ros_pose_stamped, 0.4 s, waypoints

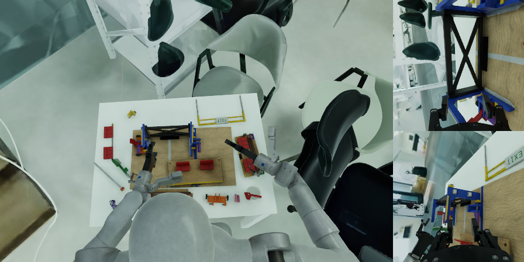R 444 -201 147, 66 71 -27, 9 -43 -90, 29. L 447 121 121, 89 -19 -41, -42 -1 -91, 56. Camera 18 -35 1278, 40 -2 -92, -7 -100 -1
right_pose: {position: {x: 0.4437, y: -0.2012, z: 0.1467}, orientation: {x: -0.781, y: 0.151, z: -0.320, w: 0.514}}
right_gripper: {position: 0.0292}
left_pose: {position: {x: 0.4471, y: 0.1206, z: 0.1208}, orientation: {x: -0.561, y: 0.624, z: -0.439, w: 0.322}}
left_gripper: {position: 0.0556}

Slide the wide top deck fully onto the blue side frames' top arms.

right_pose: {position: {x: 0.4261, y: -0.2559, z: 0.1551}, orientation: {x: -0.824, y: 0.094, z: -0.328, w: 0.452}}
right_gripper: {position: 0.0301}
left_pose: {position: {x: 0.4350, y: 0.0815, z: 0.1212}, orientation: {x: -0.602, y: 0.654, z: -0.383, w: 0.251}}
left_gripper: {position: 0.0560}
